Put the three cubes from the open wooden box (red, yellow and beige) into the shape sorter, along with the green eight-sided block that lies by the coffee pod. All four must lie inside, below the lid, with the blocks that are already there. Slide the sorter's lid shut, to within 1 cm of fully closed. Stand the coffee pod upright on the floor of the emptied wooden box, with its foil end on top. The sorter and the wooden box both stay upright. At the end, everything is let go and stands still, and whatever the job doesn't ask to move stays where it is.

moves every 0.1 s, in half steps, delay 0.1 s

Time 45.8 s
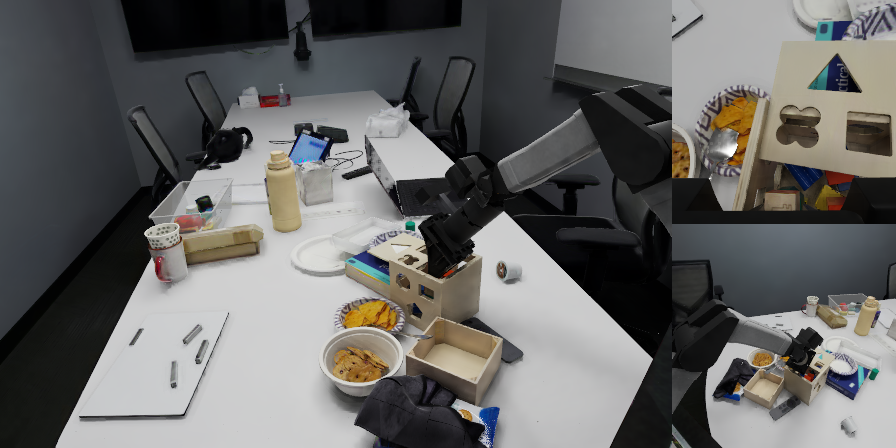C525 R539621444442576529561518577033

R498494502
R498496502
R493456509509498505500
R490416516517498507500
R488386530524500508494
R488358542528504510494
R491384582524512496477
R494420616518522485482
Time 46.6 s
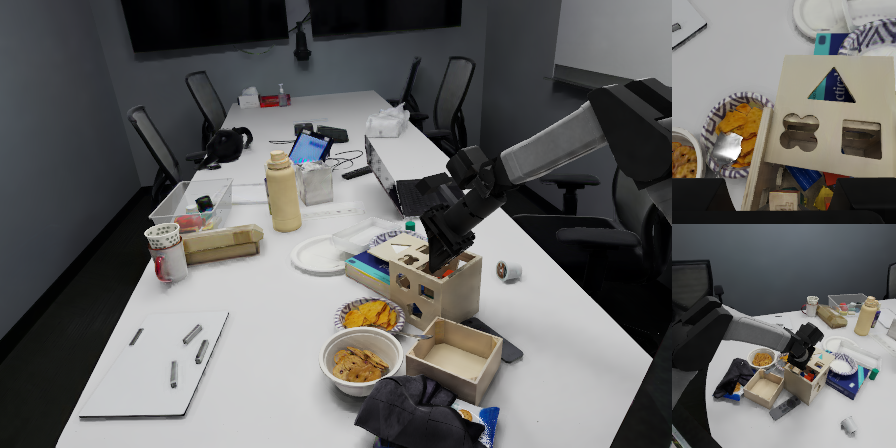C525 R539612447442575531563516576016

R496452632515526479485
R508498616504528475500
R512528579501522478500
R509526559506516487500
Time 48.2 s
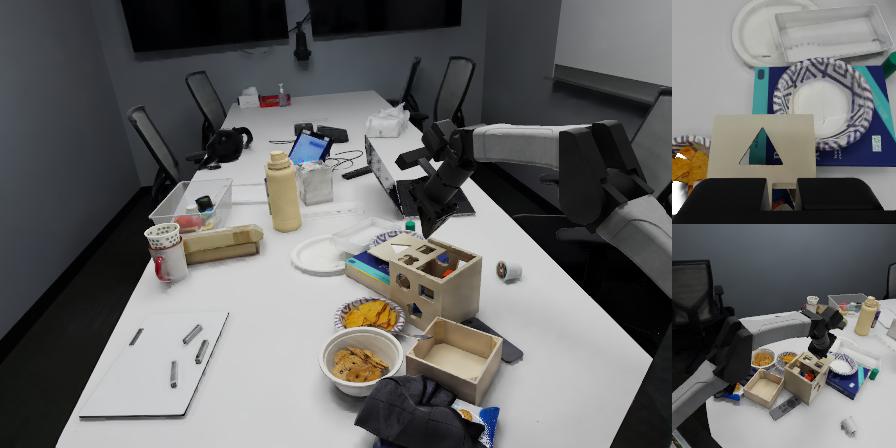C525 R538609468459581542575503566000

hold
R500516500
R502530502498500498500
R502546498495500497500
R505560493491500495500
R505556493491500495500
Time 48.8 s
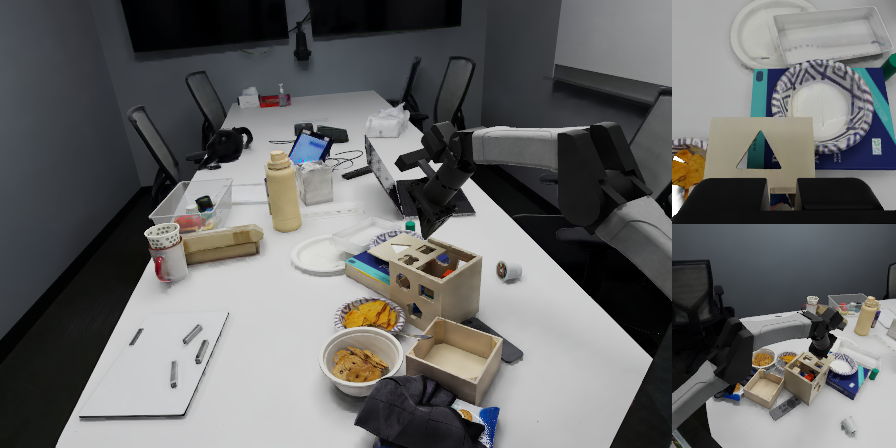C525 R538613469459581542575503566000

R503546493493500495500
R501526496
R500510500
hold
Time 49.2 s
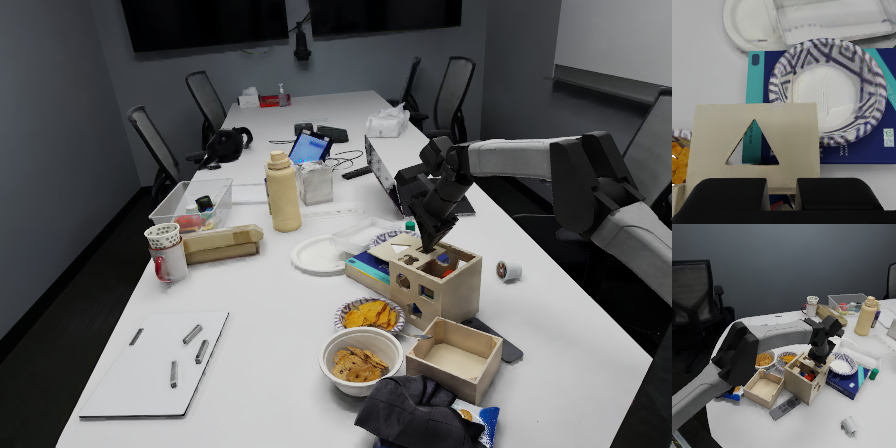C525 R538618468461583540575504566000

hold
hold
hold
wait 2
R501502496
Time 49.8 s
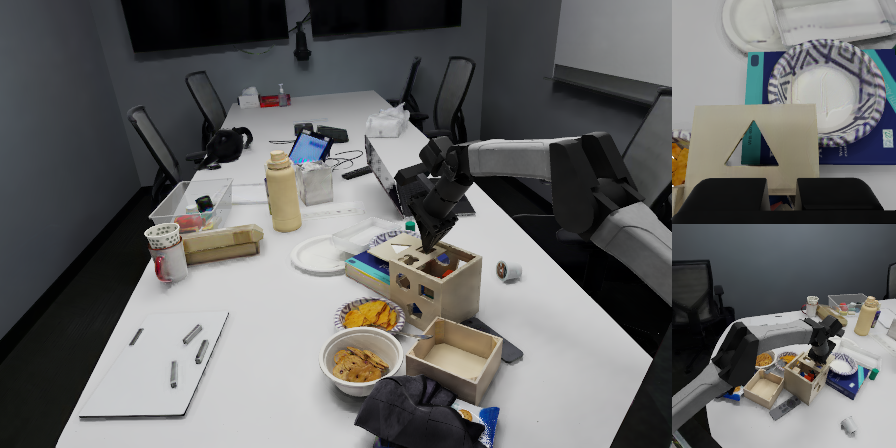C525 R538618469461583540575504566000

R505504491497500496500
R512508484493502495500
R517512477491502491500
R520514475488502490500
R524514470488502488500
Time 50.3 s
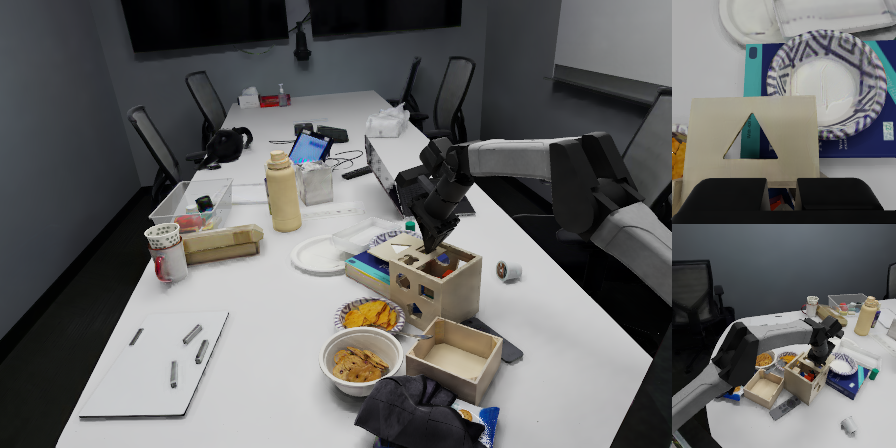C525 R540619466464585537576504565000

R522512474488502490500
R519512477491502491500
R519496479493502491500
R519484479495502493500
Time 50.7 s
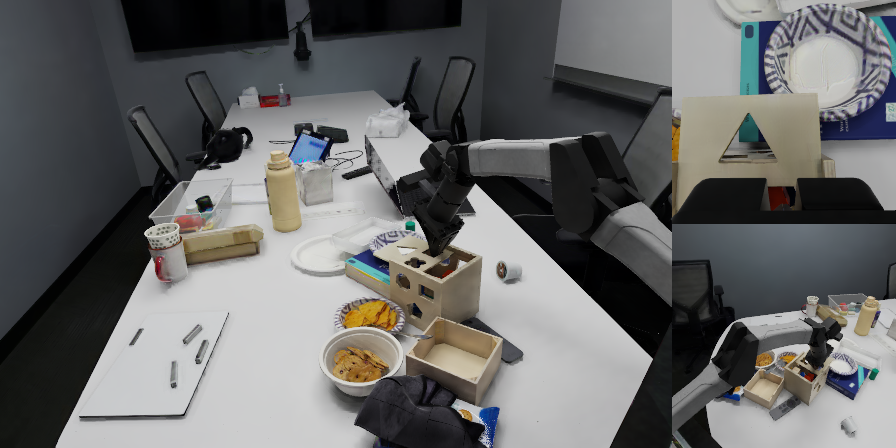C525 R542621463468589533576504564000

R516482483497502494500
R509480491
R509480491
R507478491
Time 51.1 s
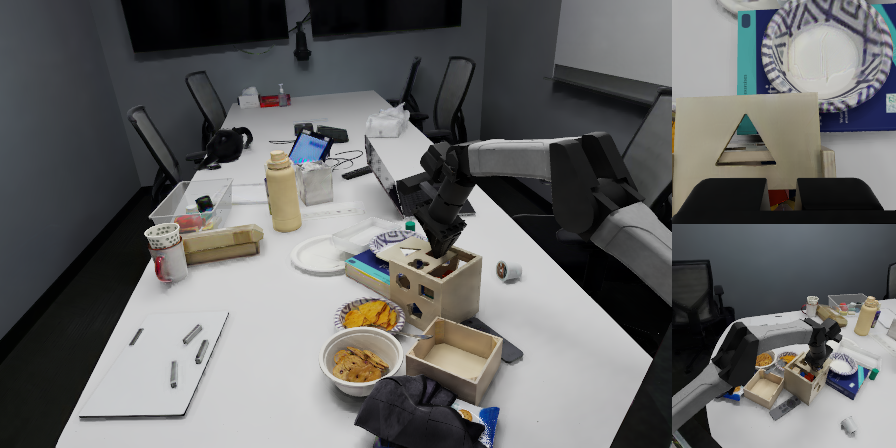C525 R543621462470590532577503564000

R507478491
R507478491
R505478493
R502478498
R501482496500500500500
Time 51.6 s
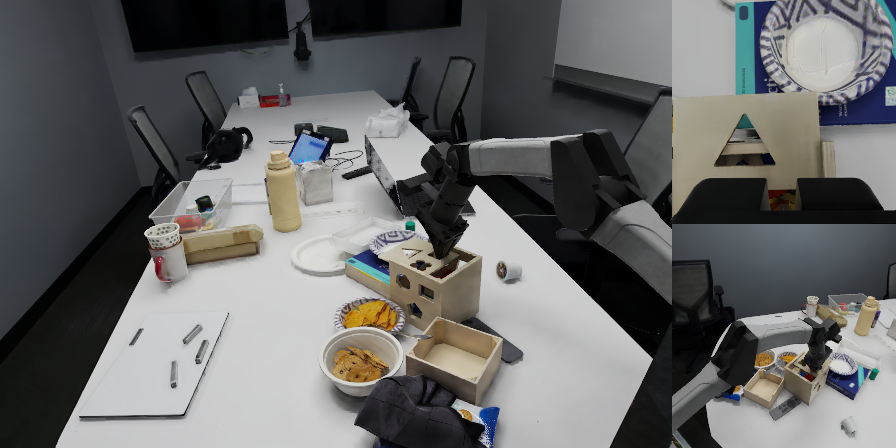C525 R545621461471591531577503563000

R505488493498500498500
R512496486493502493500
R517504481491502491500
R519504481492502489500
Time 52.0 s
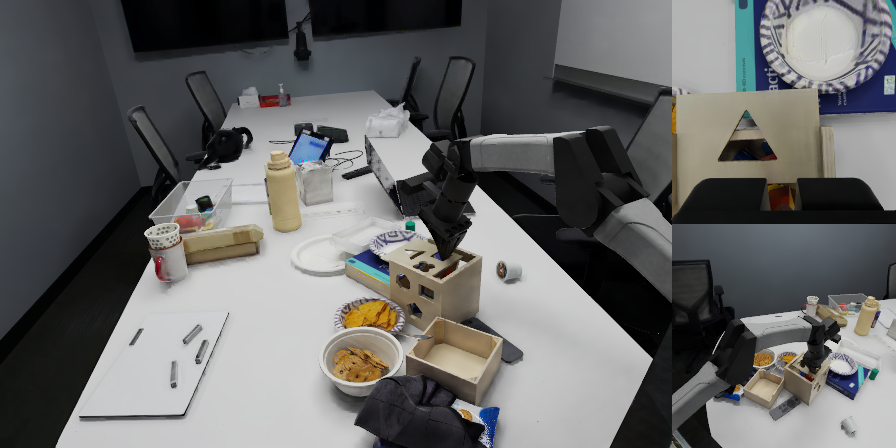C525 R547620457476593527578503563000

R521506481492502489500
R523506478490502487500
R521506481492502489500
R511504492497500494500
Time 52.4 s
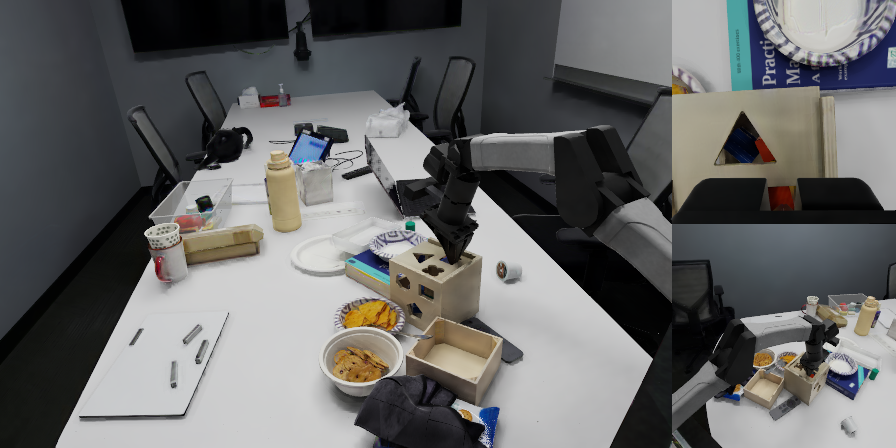C525 R551620453482596521578501562000

R504502499
hold
hold
hold
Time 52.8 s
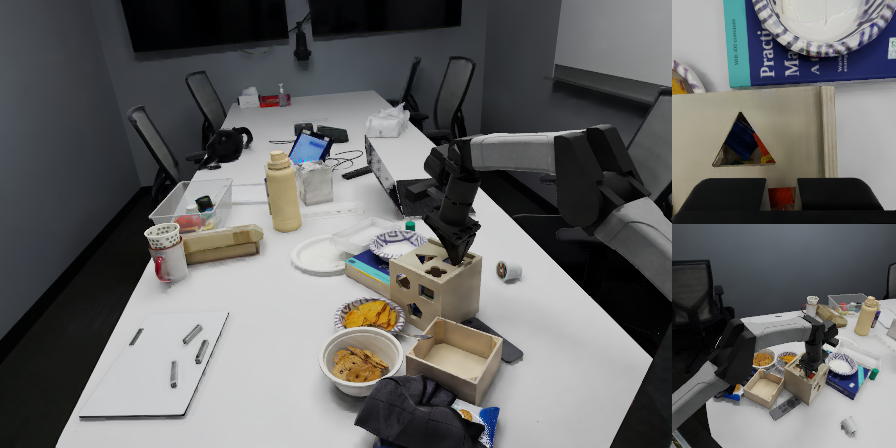C525 R551620453482596521579501562000

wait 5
R497462509507500503500
R494420513513500506500
R496392515518502509514
R499374518522502513506
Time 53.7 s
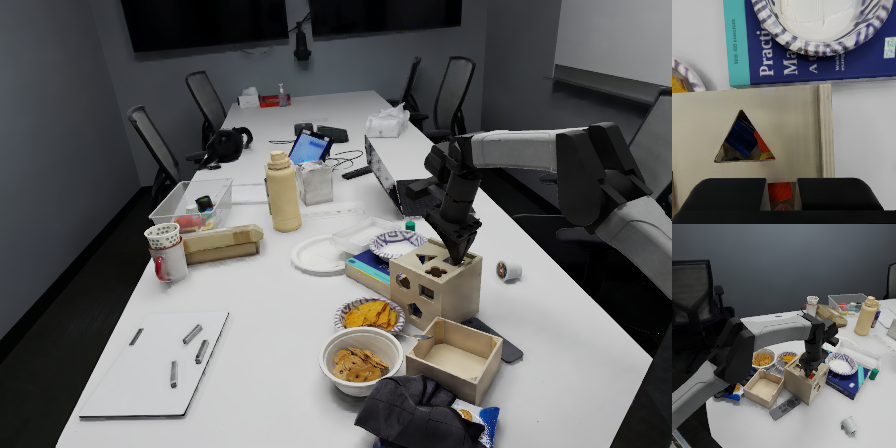C525 R552615453483596523579500562001

R525402532525510518522
R555446540521518521513
R596512544514528522540
R617560547506534525524
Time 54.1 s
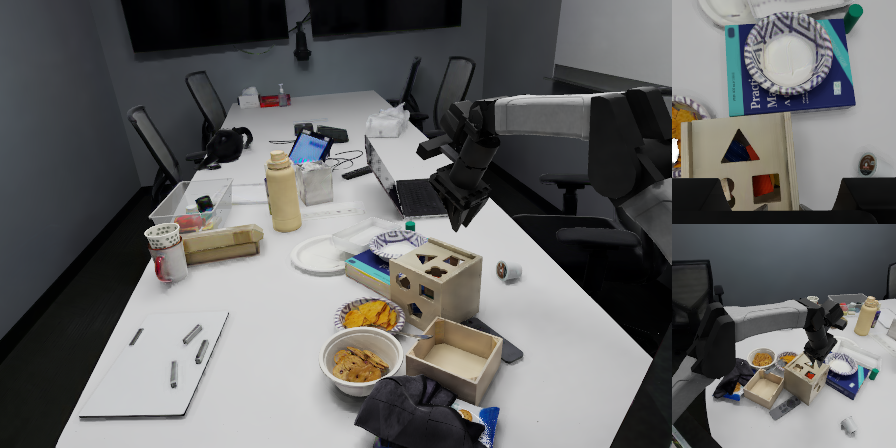C525 R559600462476587543584496555035

R620582542502536528529
R613578539503536530512
R601582537505536532508
R593590538507534531500
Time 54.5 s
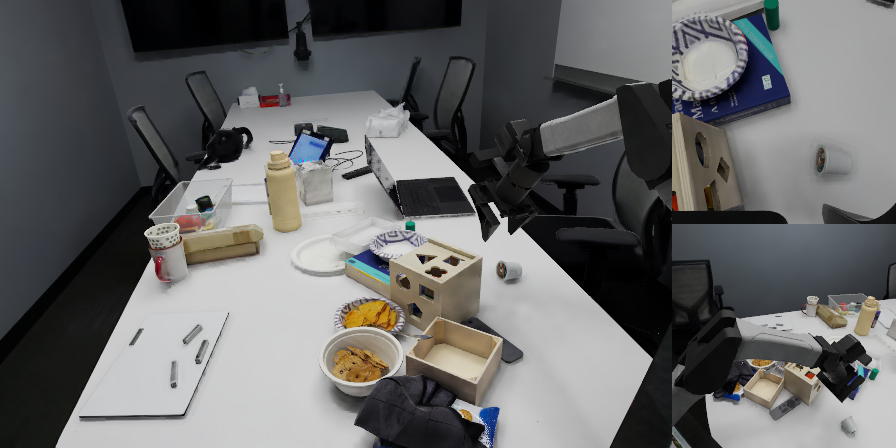C525 R582615472478580555594503534065

R572590531504528528500
R554598522500522524500
R520602513497510521500
R499604506495502517500
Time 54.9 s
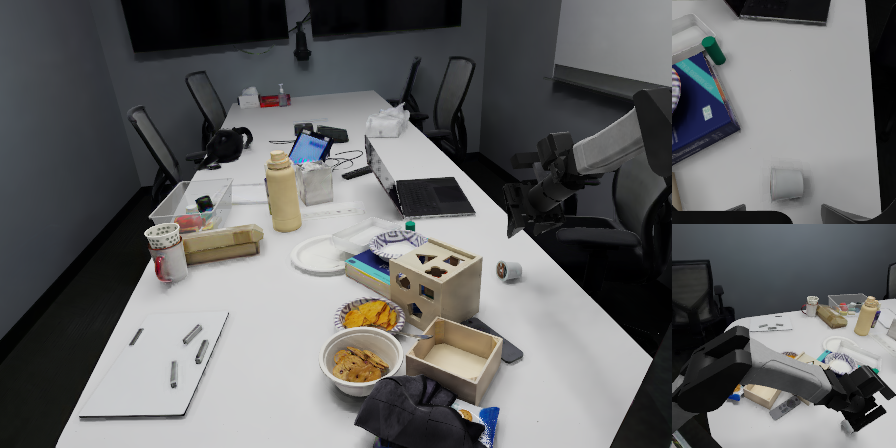C525 R597621481480570568598509520065

R483586495492498513500
R480566489489496510500
R483554484489496508500
R484550486489496508500
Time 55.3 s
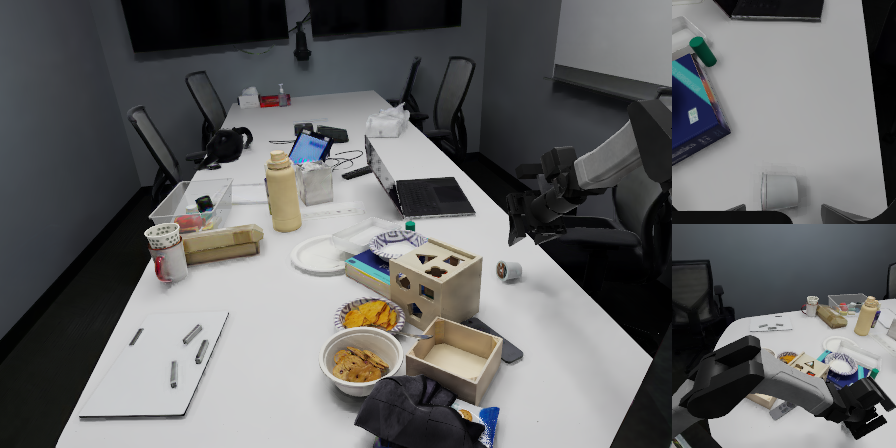C525 R596625482479569569597511520065

R486550486489498508500
R486552486489498508500
R488546488491498505500
R491528493494498503500
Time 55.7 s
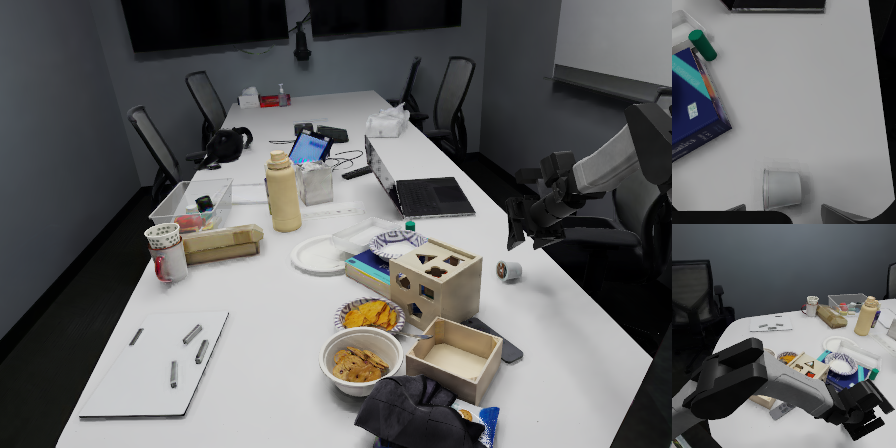C525 R595630480477571566597514520065

R494508499
R494494503
R497494505
R497494505
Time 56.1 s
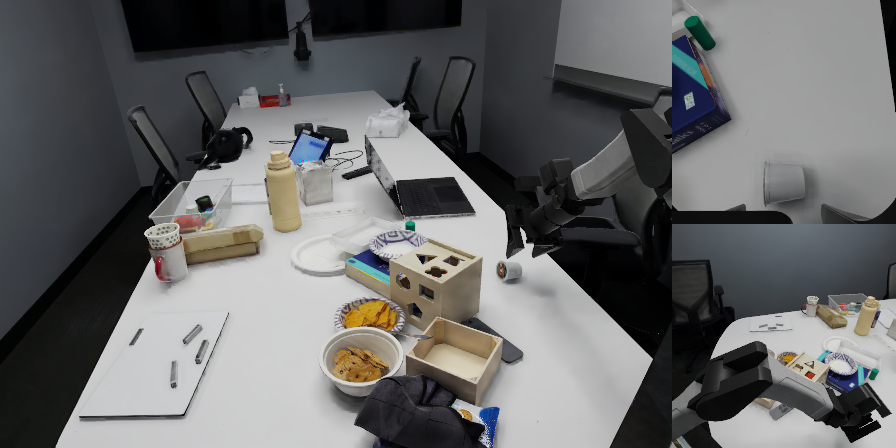C525 R595632480476572565597515520065

R496494503
R498494502
R499494504
R500494502
R501494504
R500496502
R501496504
R500496502
R501496504
R502496502
R495510507503498504500
R488524512505494505500
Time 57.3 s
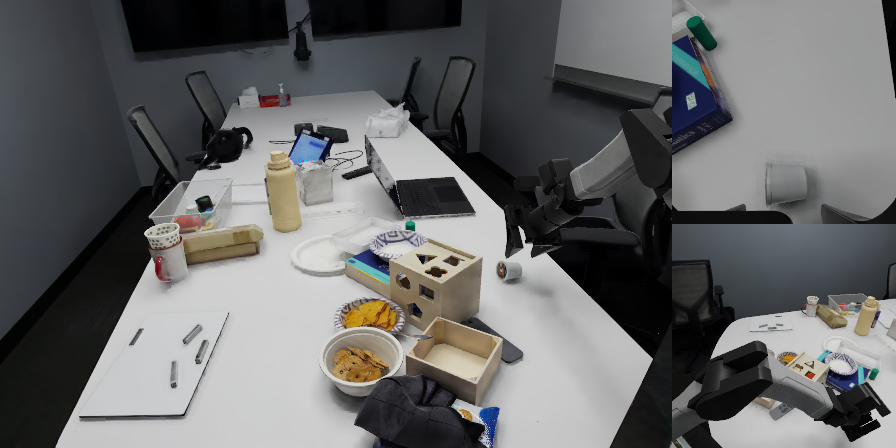C525 R594632480475571566597515520065

R485552519509492507500
R485580519509492509500
R488584512507492507500
R489572506505494505500
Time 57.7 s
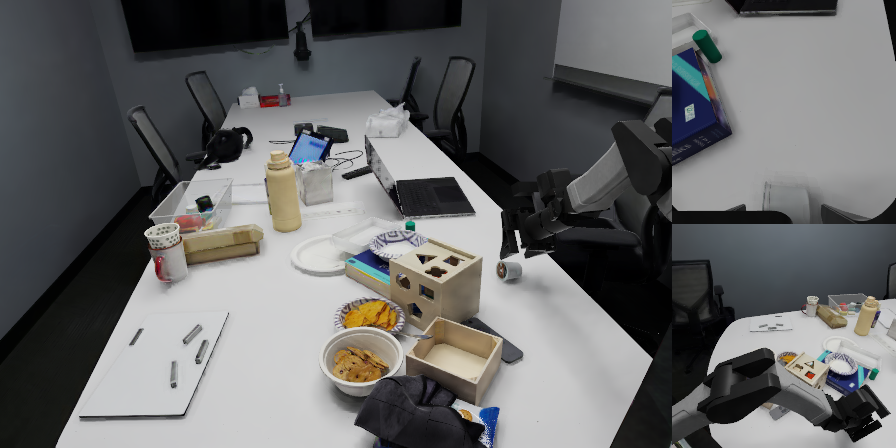C525 R592640485471564571596516524065

R493546507507496503500
R493528509507496503500
R494520503
R496520499
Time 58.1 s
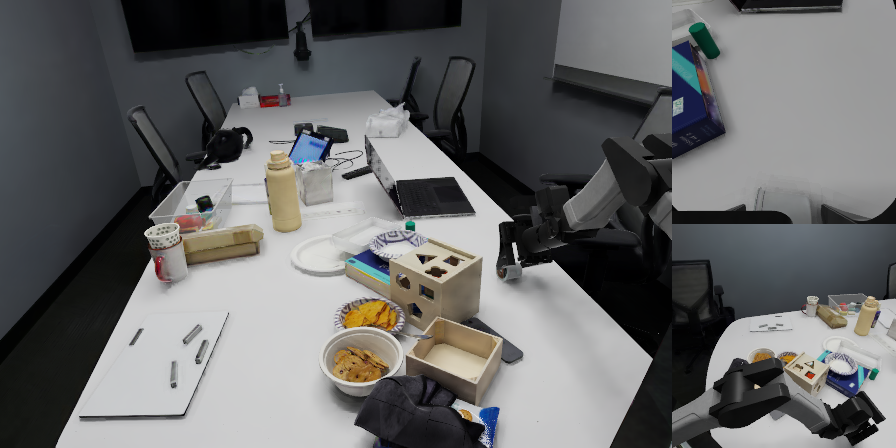C525 R592644487470560574595515526065

R498516498
R498514498
R498510500
R498510500
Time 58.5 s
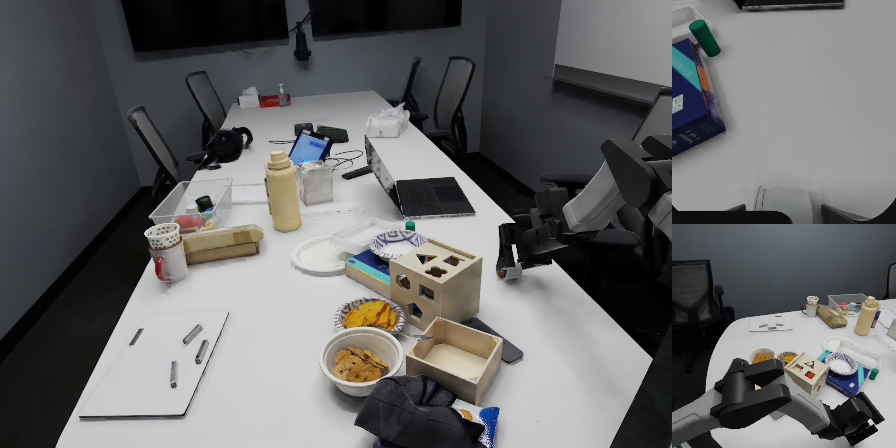C525 R592645486469561573595516527065

R498510500
R500506500
R500500502502500500472
R503496504502500500472
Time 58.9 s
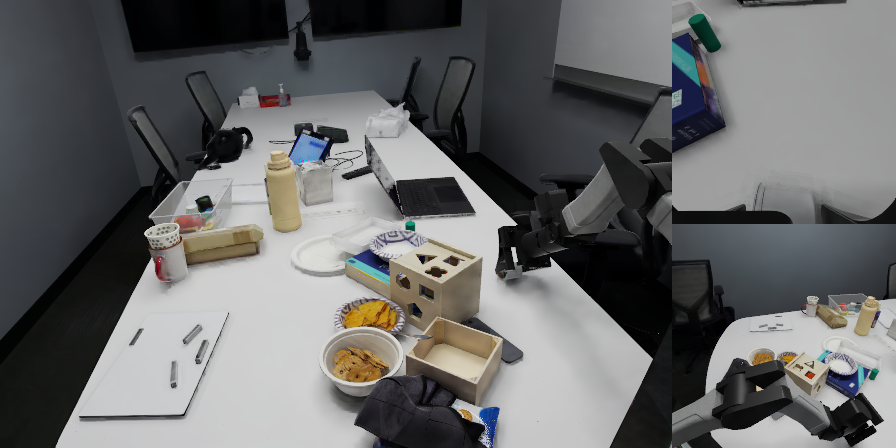C525 R591646486469561573595516527052

R502498502500500500485
hold
hold
hold
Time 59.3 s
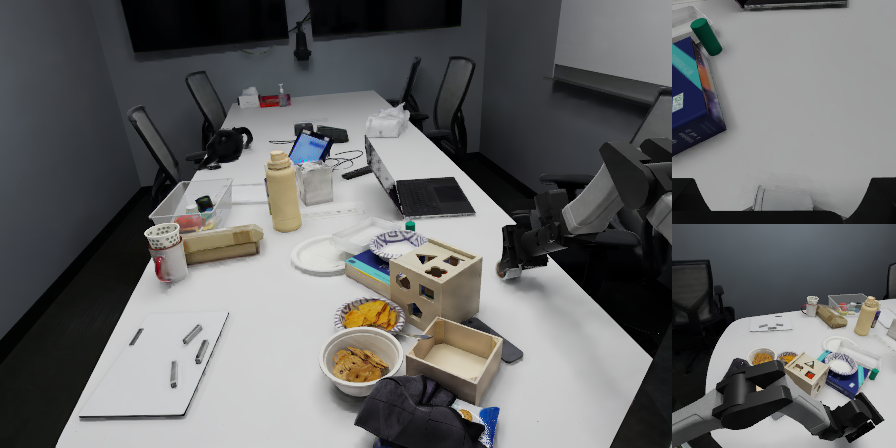C525 R591646487468560573595516527041

R505466505504494499506
R508428515510488498500
R511424506510470496500
R518424499508454497500
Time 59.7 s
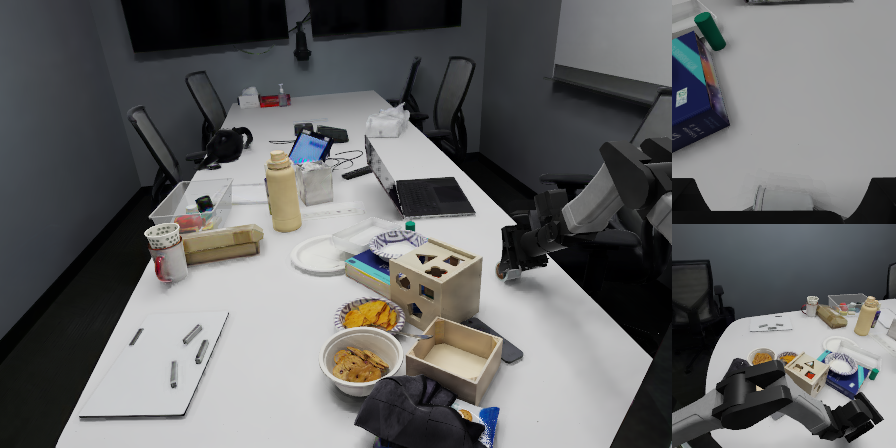C525 R590646484464563569593517532041

R525442494508444497500
R527462494510436496500
R521470495514432498500
R515482492514428498500
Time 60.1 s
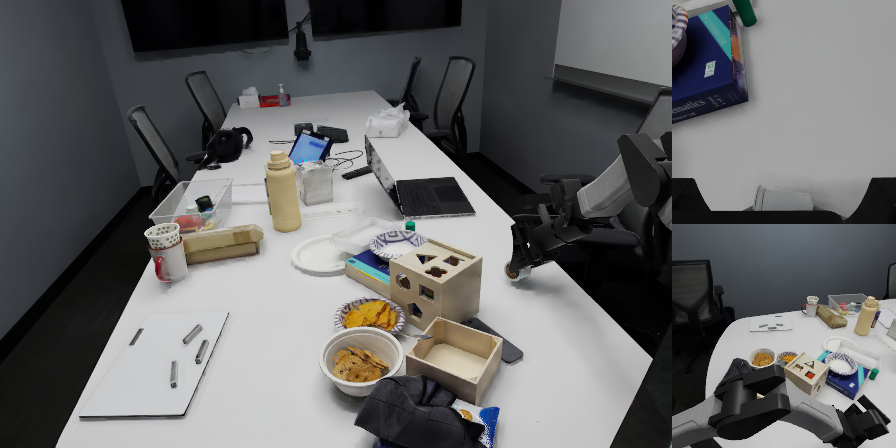C525 R596641482448566554581519555041

R512504484512432498500
R512512488514436498500
R512514496518448497500
R513512504520456499500
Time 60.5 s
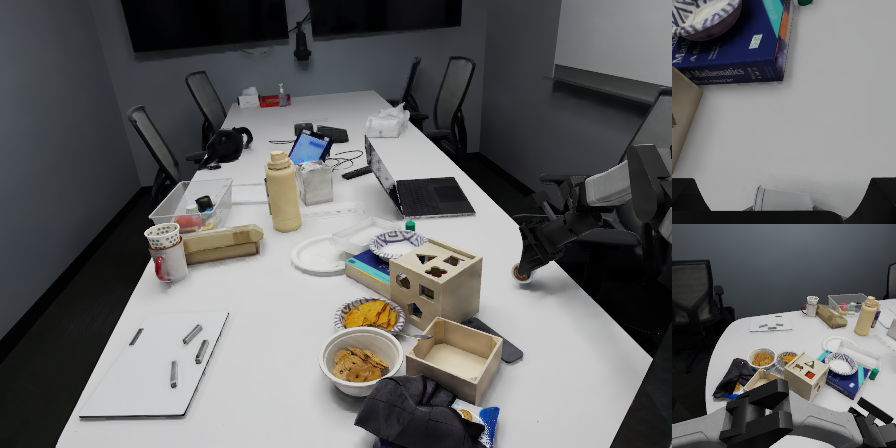C525 R598643477434567533560522577041

R511512506518470499500
R509516509516478500500
R509512505510488498500
R507508503508494499500
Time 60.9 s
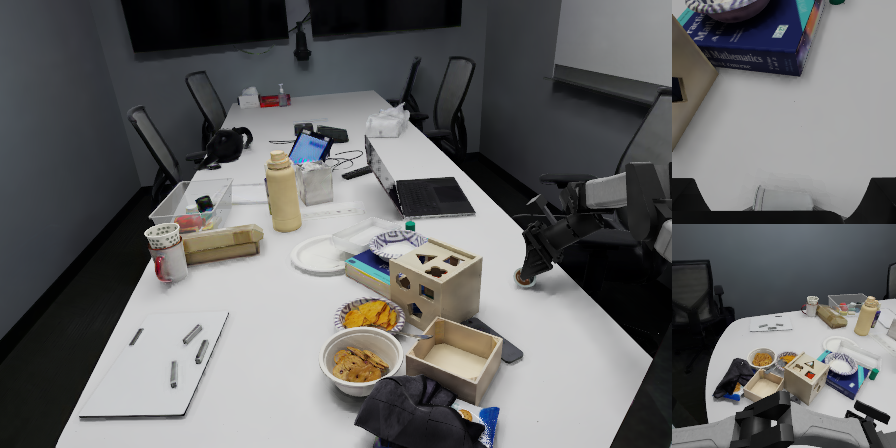C525 R599645478430565528550517585041

R509502503
R508500501
R507502495
R507502495
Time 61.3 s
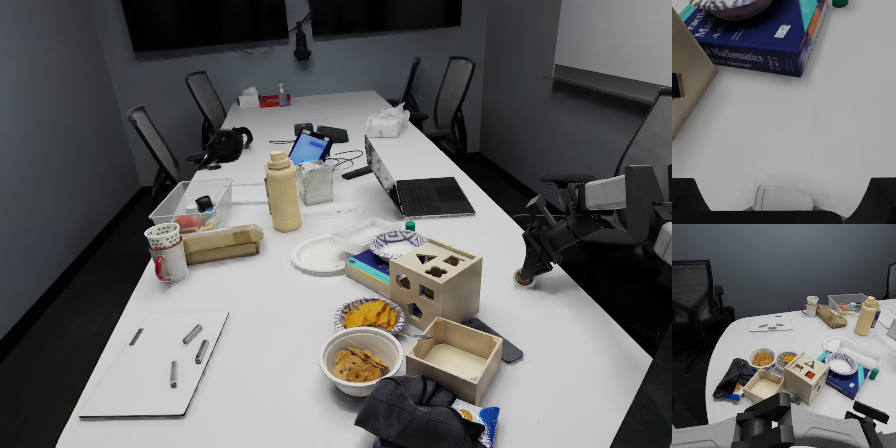C525 R599645478429565529549514586041

R507502495498500500525
R505498495498500500525
R504498497500500500516
hold
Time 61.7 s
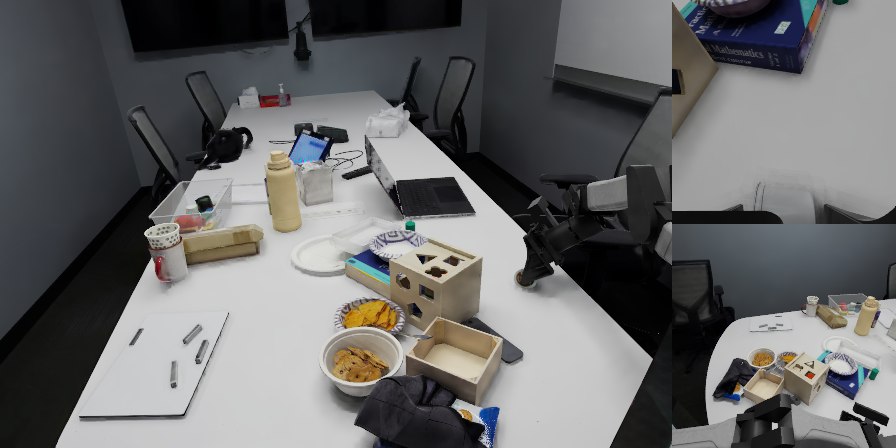C525 R600646478429565529549515586067

hold
R498494502
R499492504
R499468504
R499442506
R498408498504510497500
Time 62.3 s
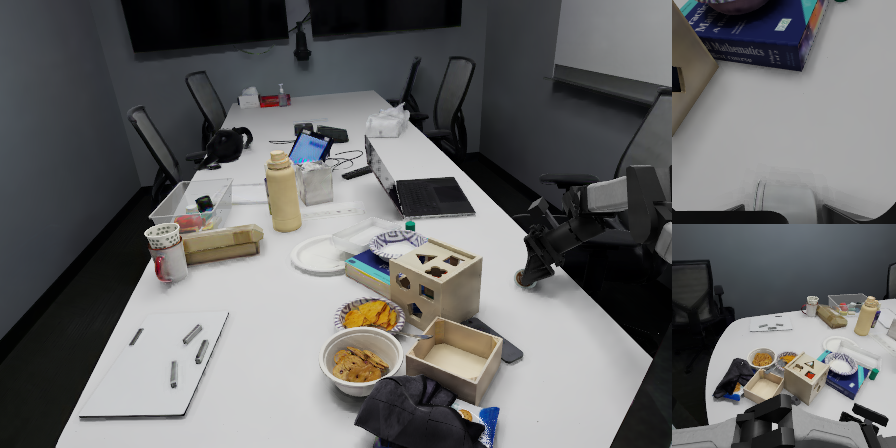C525 R599647476429565527549518586067

R498374502512522496500
R497364496515542492500
R496378486511560490500
R493418467498572490500
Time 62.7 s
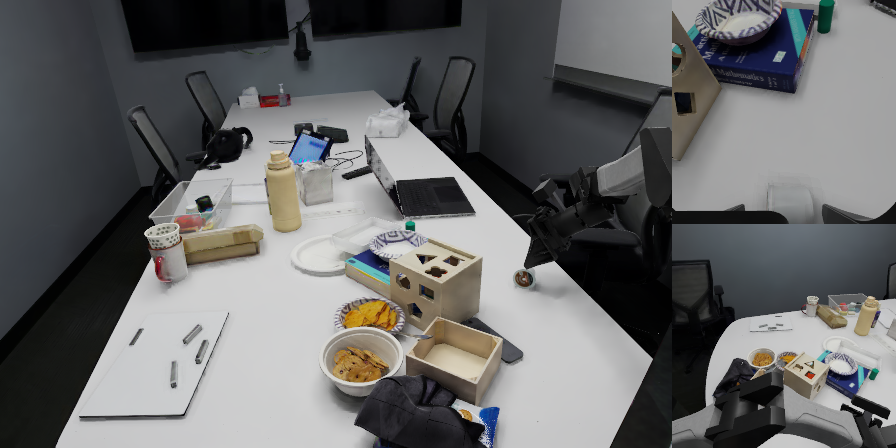C525 R601628477436561547561503579067

R487456453489578492500
R488476451487582492500
R495474456490584489500
R505462465494586487500
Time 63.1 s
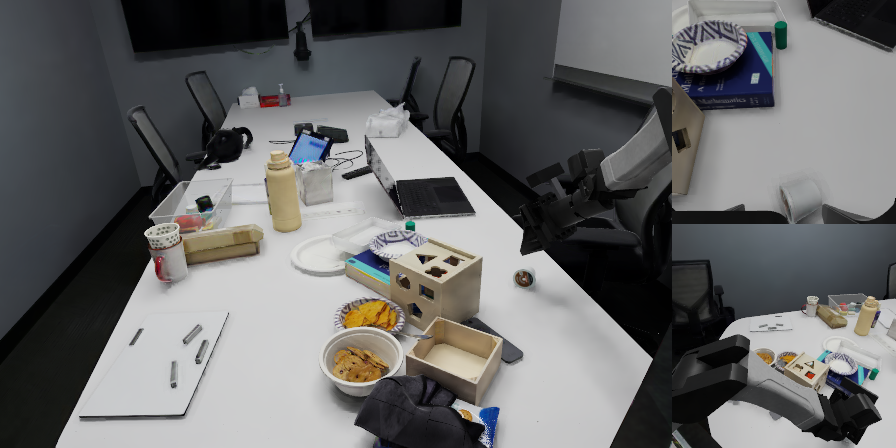C525 R596623469459565564584500555067

R510450472500588486500
R512444476504588485500
R512444476505590483500
R514450475503588483500
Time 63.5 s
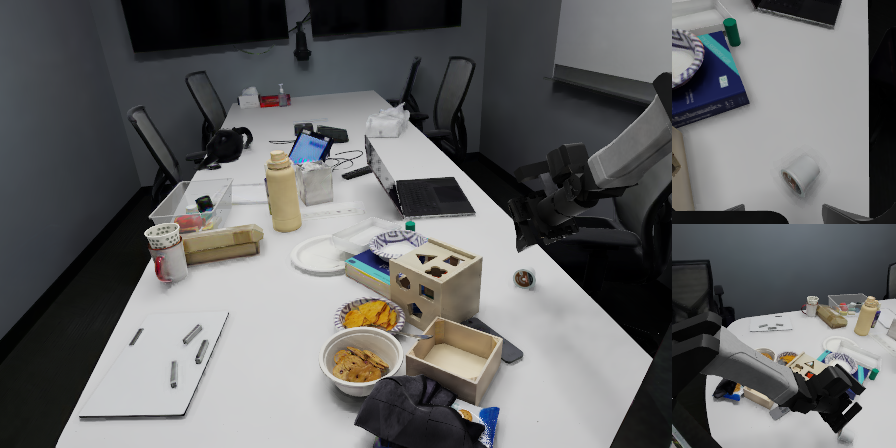C525 R594616464490568573597492521067

R516456473503586483500
R519464489510578486500
R516460514521570489500
R510466539527552494500
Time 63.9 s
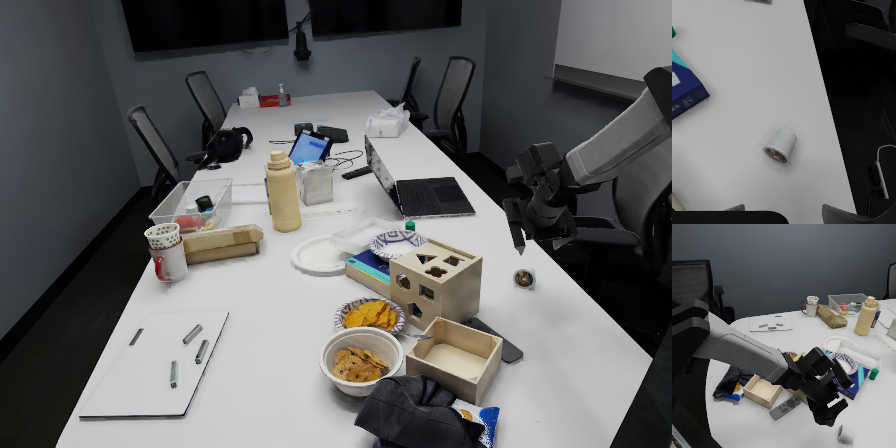C525 R595614458521569569598483488067

R507490545526538496500
R505508534516524498500
R501516518506514499500
R496506513504508499500
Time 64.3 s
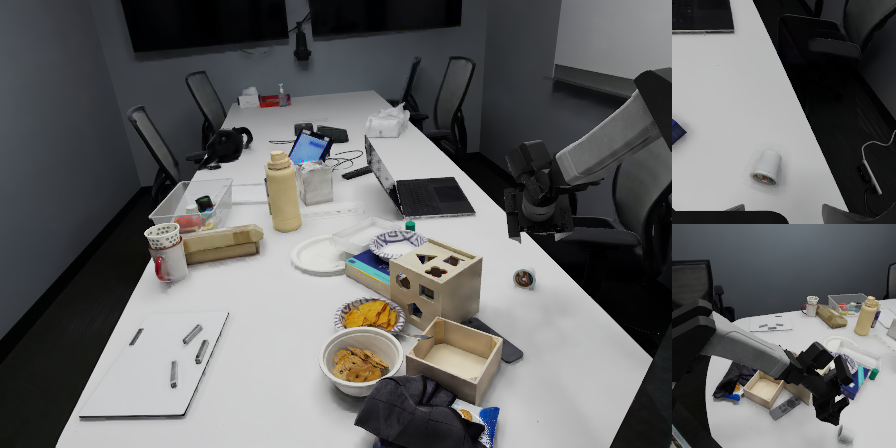C525 R596613462531563571595483473067

R492498515506506501500
R492498515504506501500
R492500513504506501500
R492500511
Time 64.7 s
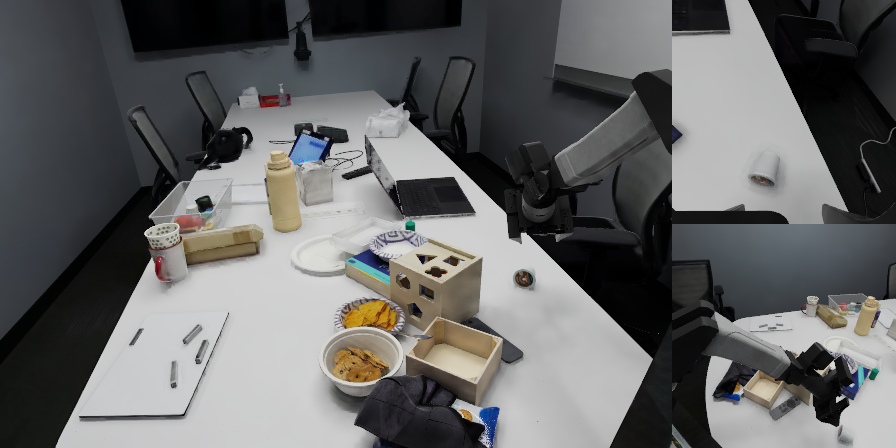C525 R596613463533562572594484471067

R493502505
R496502503
hold
hold
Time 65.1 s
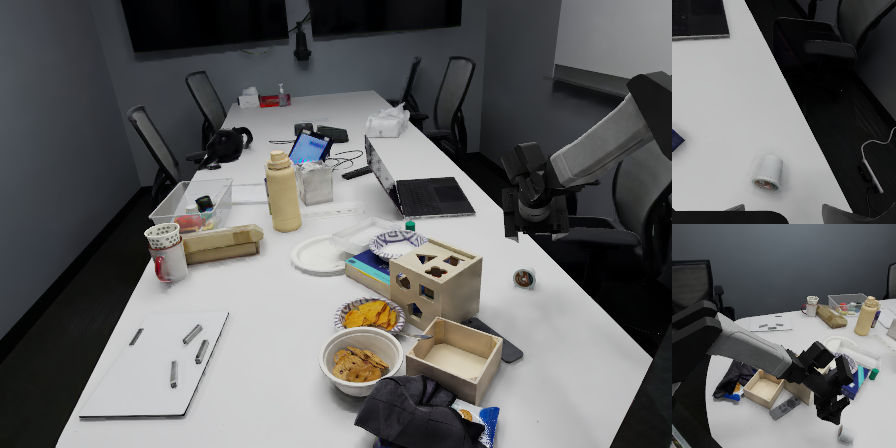C525 R595613464533561572594484470067

hold
R496474486499496504500
R492448475497494509500
R486438452488490514500
R480426436485488519500
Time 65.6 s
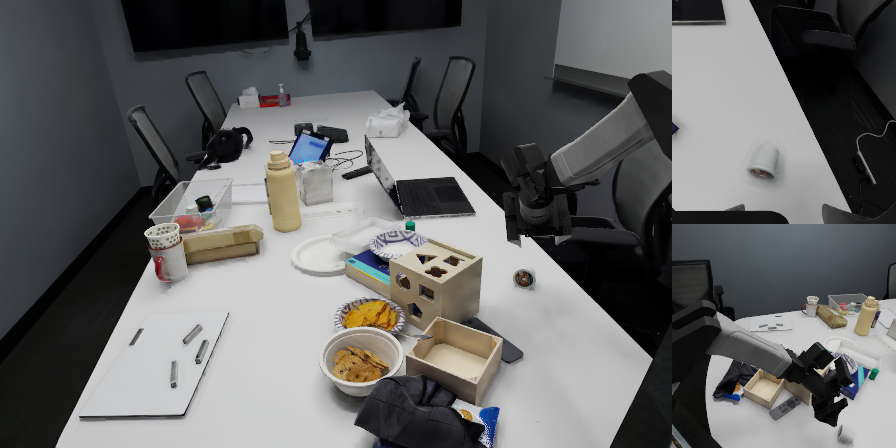C525 R596613459533567566594481472067

R481444430480488517500
R483476428474490516500
R485528466483494511500
R485560508497498507500
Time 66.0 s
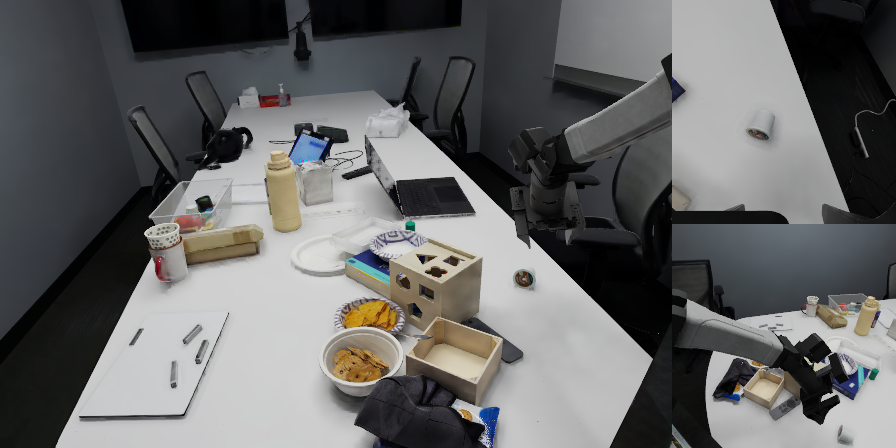C525 R595609448528578557596482478067

R489578546513502504500
R496594553516504500500
R503590560524508496500
R511584559527512494500
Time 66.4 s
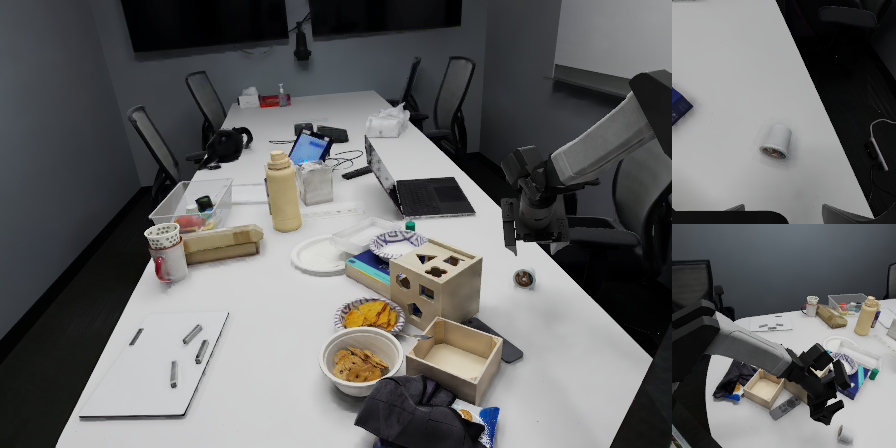C525 R592620462527569568596488474067

R520588548527516492500
R524590539529518491500
R527586530531520493500
R531584519531520493500
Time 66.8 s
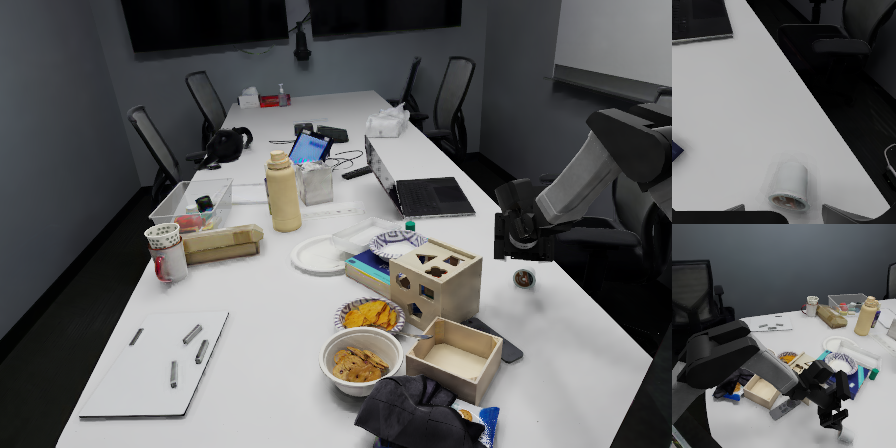C525 R593633474533550580593495464067

R531576507525518494500
R530570497521518495500
R524548496517514495500
R518528499514512496500
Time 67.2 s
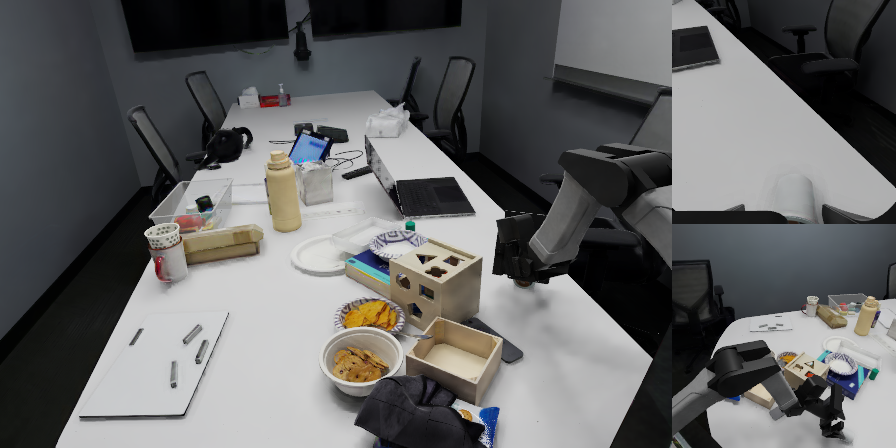C525 R597644477541536584590501455067

R510510500508506497500
R505496503506504499500
R501492504
R500494502
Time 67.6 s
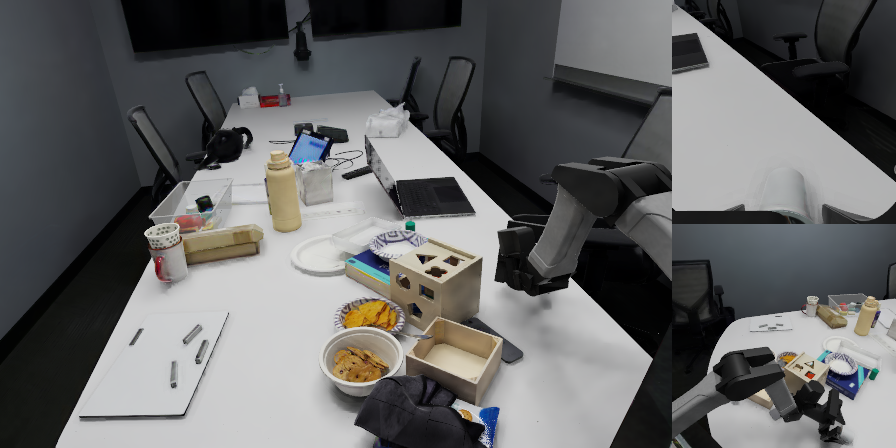C525 R598645478544533583588502453067

hold
hold
hold
hold
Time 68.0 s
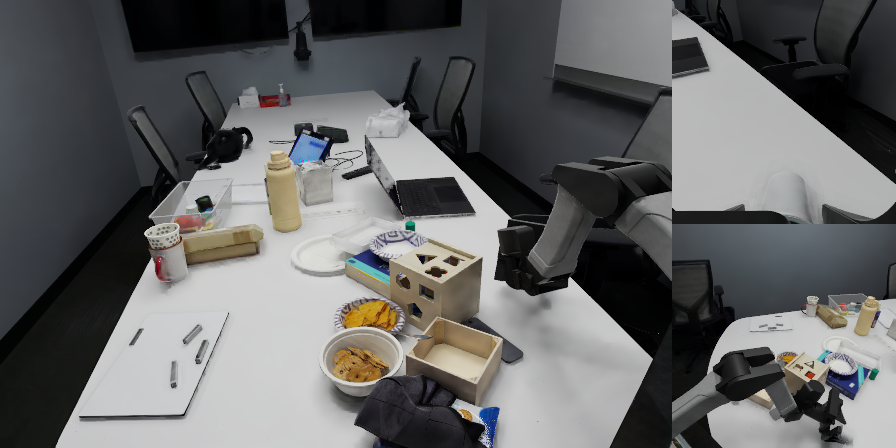C525 R598645478544532584588503452067

R499502496498498498470
R501502496498500498470
R501502496498498498485
R501502496498500498495
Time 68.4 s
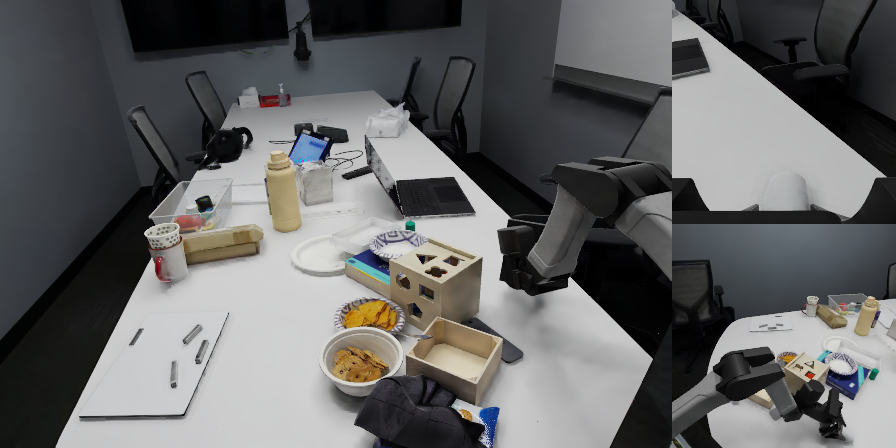C525 R598645478544532584588503453042

R501502496498500498495
R501502496498500498495
R495486497492496499505
R490470498484492499500
R478436487469484499500
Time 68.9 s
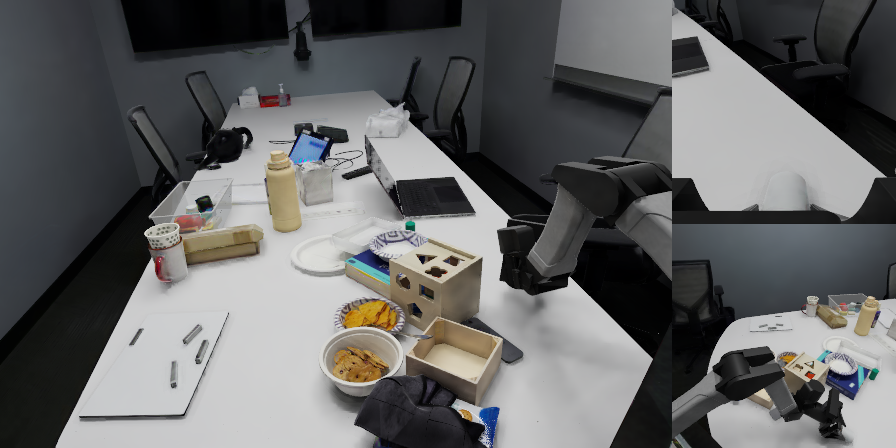C525 R598645477544536582588499453043

R467404481462476504500
R452376463461480512500
R437360449463484520500
R424372429468498527500
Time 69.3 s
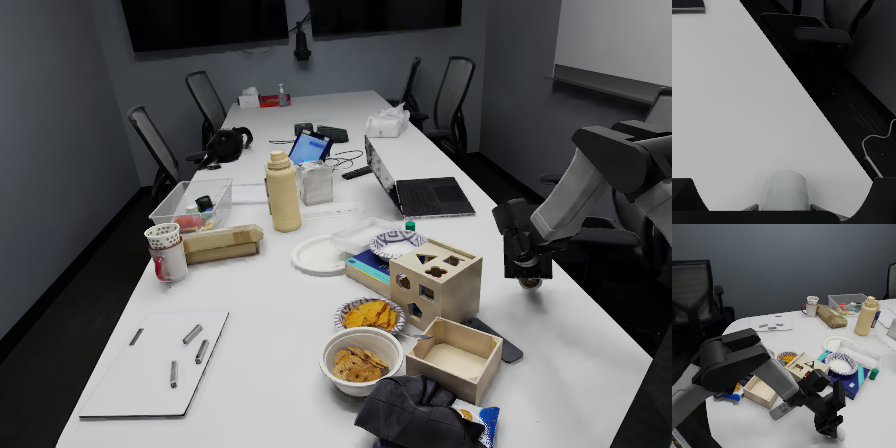C525 R596636463540563566591480464043

R415390420473510535500
R410408413480524542500
R409420407483532545500
R400428406483540547500
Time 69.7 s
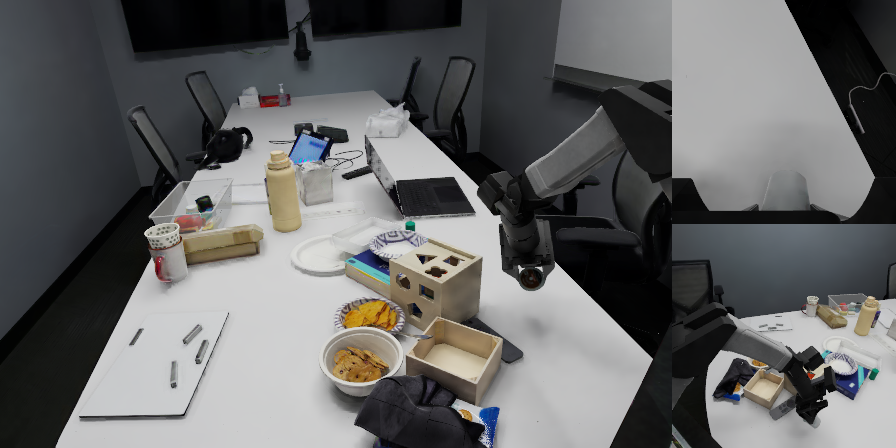C525 R586626441537582543591477465043

R392432407482542551500
R379440410480546554500
R370446407474546555500
R359456413472546557500
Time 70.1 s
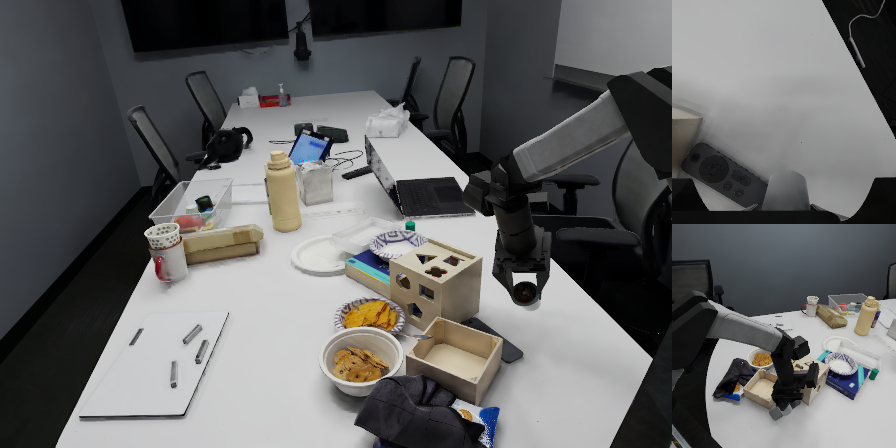C525 R573621420530594517586481453043

R352464418473546559500
R360480435476542554500
R374494445477538550500
R408508470483530537500
